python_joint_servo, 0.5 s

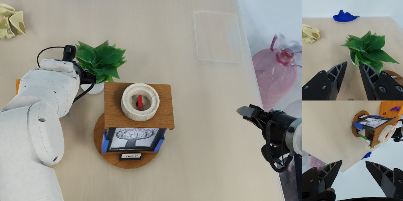R joints 100 -50 -111 -129 -8 -17 3, 407 -267 318, 61 28 -74, 23 83 51, 66. L joints 153 77 -103 -74 -157 6 -5, 631 164 144, 59 -23 -77, -24 -97 10, 30. Camera 11 193 1170, 45 -21 -87, -9 -98 19
right.servo_j([1.744, -0.879, -1.934, -2.252, -0.141, -0.292, 0.054])
right.gripper.move(0.066)
left.servo_j([2.672, 1.348, -1.791, -1.289, -2.743, 0.111, -0.081])
left.gripper.move(0.030)

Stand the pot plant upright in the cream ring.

right.gripper.move(0.067)
left.servo_j([2.705, 1.309, -1.920, -1.240, -2.841, 0.200, 0.113])
